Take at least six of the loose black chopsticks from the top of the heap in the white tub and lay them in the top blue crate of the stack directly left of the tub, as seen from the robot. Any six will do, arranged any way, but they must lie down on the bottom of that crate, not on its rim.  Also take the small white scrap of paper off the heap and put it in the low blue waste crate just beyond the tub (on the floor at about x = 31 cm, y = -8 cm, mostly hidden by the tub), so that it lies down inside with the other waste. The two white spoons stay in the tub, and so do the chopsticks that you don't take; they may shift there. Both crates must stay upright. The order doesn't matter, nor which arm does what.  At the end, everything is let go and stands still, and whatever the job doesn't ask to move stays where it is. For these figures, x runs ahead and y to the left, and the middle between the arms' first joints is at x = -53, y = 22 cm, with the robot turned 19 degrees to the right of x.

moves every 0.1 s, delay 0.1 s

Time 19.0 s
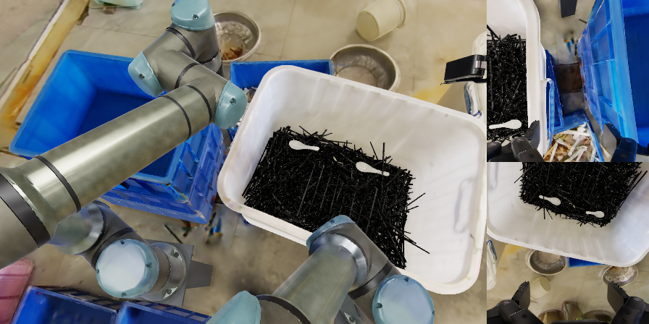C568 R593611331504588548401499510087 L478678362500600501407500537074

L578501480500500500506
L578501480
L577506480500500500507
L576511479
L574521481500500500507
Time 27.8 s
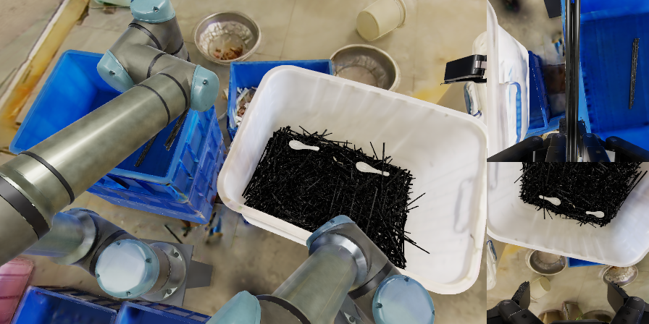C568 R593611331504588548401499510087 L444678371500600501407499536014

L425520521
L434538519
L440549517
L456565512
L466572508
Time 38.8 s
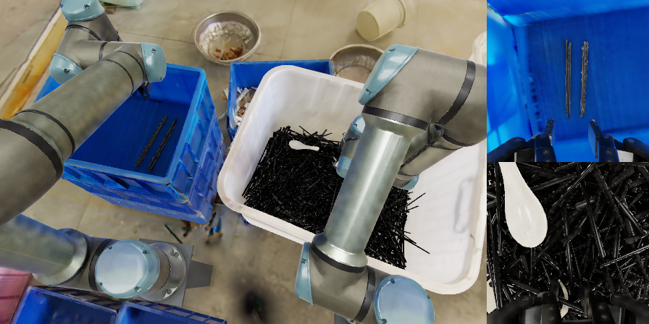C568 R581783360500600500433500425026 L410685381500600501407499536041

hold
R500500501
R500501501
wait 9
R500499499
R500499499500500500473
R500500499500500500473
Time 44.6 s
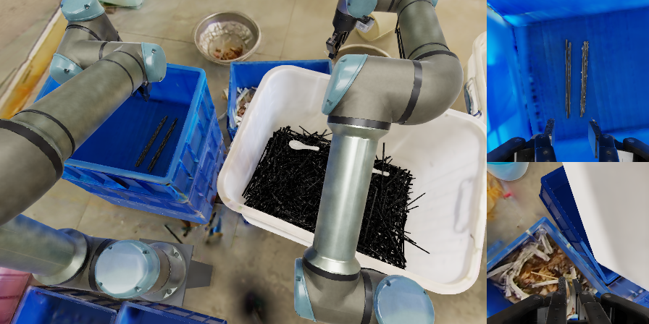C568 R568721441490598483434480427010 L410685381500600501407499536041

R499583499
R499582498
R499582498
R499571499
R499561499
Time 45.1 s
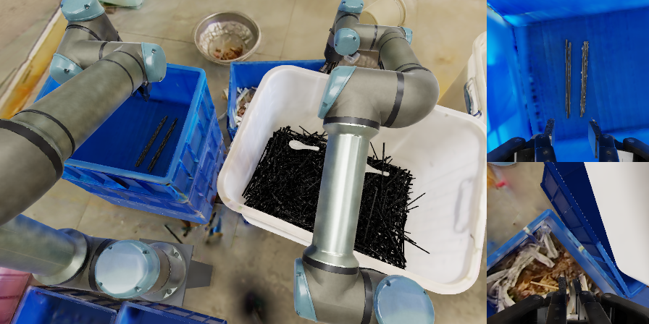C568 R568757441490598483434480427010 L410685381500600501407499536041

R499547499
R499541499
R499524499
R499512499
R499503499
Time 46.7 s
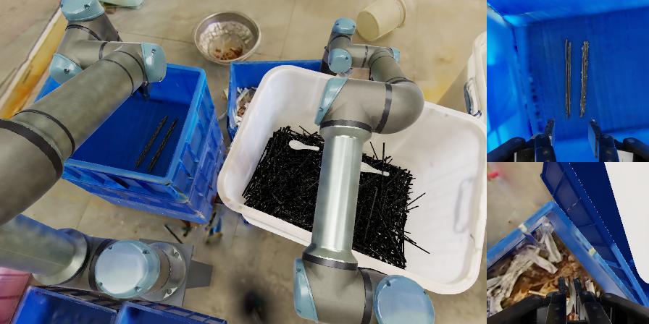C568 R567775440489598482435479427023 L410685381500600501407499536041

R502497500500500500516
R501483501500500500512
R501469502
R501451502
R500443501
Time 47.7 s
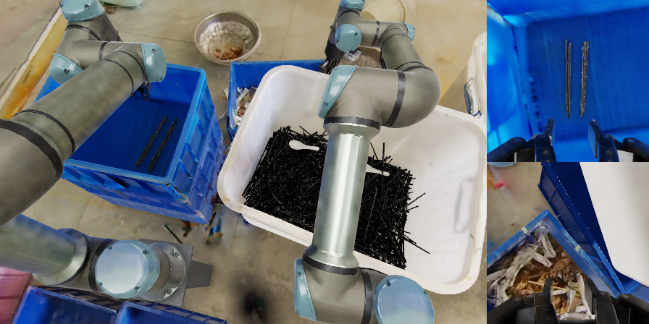C568 R568751440489598481435479427039 L410685381500600501407499536041

R500498501
hold
hold
hold
hold
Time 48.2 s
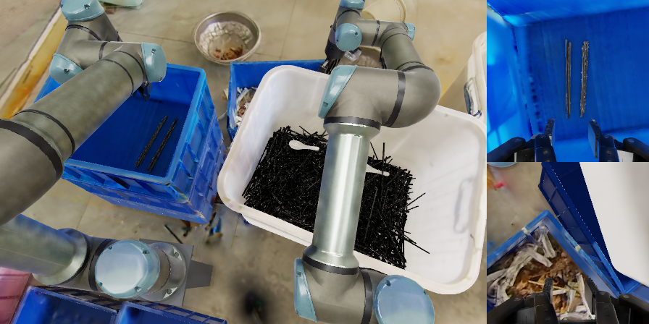C568 R568751441489598481435479427039 L410685381500600501407499536041

hold
hold
hold
hold
hold
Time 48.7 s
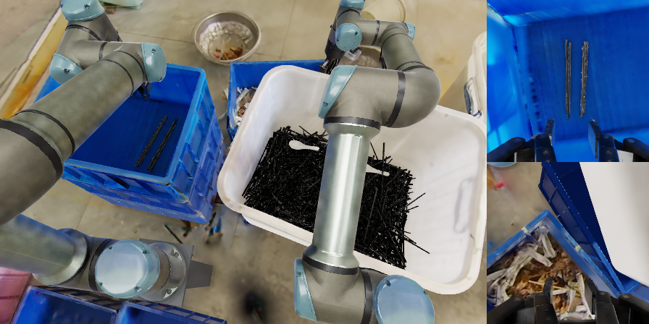C568 R568750441489598482435479427039 L410685381500600501407499536041

hold
hold
hold
hold
hold
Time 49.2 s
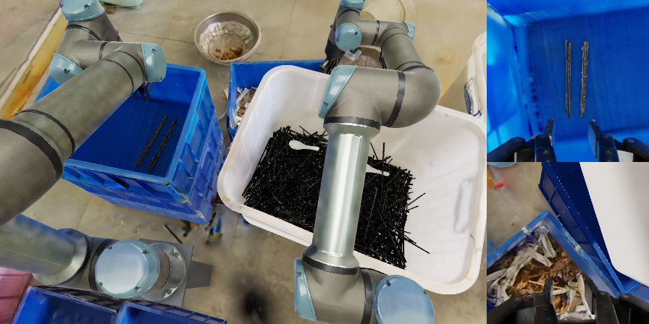C568 R568750441489598482435479427039 L410685381500600501407499536041

done
